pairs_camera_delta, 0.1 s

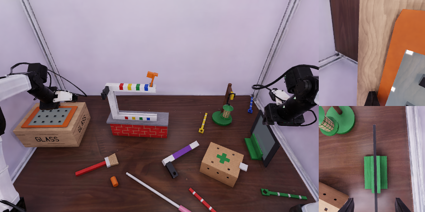R 421 61 677, 4 44 89, 100 4 -7, 53. L -485 -7 867, -6 34 94, 13 93 -33, 0. Camera 663, -1 -77 -64

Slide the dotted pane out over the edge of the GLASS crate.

R: position x=+0 y=+0 z=+0 rotation rx=-0.1 ry=+0.0 rz=+0.0 grip=+1 | L: position x=+1 y=+34 z=-18 rotation rx=-5.4 ry=+0.9 rz=-1.0
